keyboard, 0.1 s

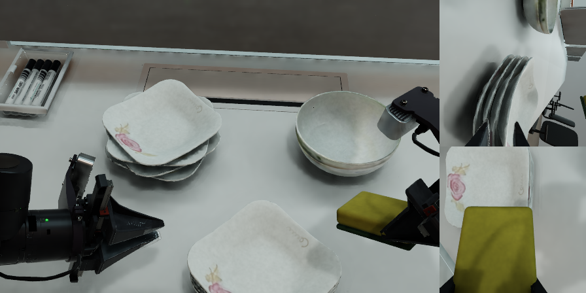R 183 408 275, -47 87 14, 69 26 67, 47. L -85 516 335, 87 38 32, 36 -92 12, 19. Camera 609, 0 74 68, 100 0 0

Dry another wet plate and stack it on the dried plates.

R> x45 L> r1 w5 q4 x1
